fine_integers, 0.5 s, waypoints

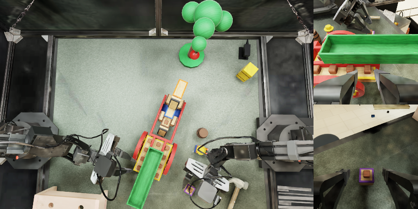R -167 -125 60, -67 39 -64, 50 87 1, 57. L -77 81 120, -31 -81 -50, -93 36 -1, 23. Camera 14 -3 861, 15 1 -99, 1 -100 0
-16749,-12539,6004,-5782,-22045,-2865,5686,-7670,8120,12013,12284,-18004,7187,2257

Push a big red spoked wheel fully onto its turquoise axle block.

-16740,-12523,6005,-5784,-22051,-2868,5748,-8102,7380,11016,12373,-17891,7154,2220
